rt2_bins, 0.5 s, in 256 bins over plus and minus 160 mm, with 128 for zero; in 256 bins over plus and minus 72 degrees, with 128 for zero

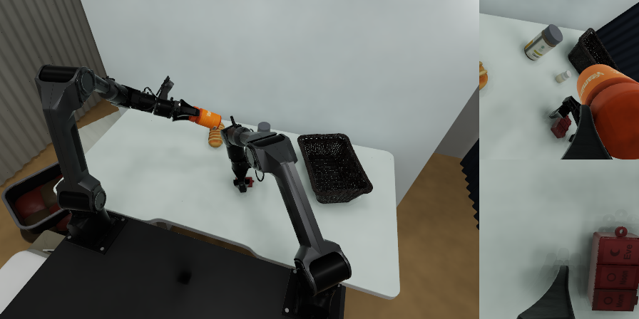R 371 -7 21, 4 -11 -99, -93 -36 0, 79. L 409 183 251, 45 -80 -39, -40 -58 71, 53. Camera -296 -210 846, 67 22 -72, 31 -95 1

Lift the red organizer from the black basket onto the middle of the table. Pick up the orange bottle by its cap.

0 106 129 155 127 130 150 50 128 128 128 128 128 128 134
